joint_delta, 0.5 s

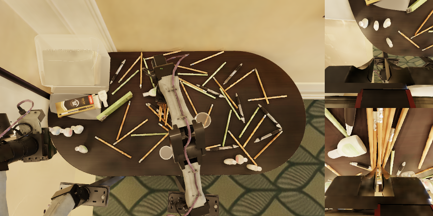R joints 19 141 124 -76 1 18, 405 -82 24, -4 -3 -100, 2 -100 3, 12. L joints 25 67 68 -76 4 18, 172 311 173, 25 3 -97, 12 -99 0, 36. Camera 195 -85 822, 24 2 -97, 8 -100 0

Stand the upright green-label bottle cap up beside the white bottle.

R500503497506500500499 L500500500500500500501
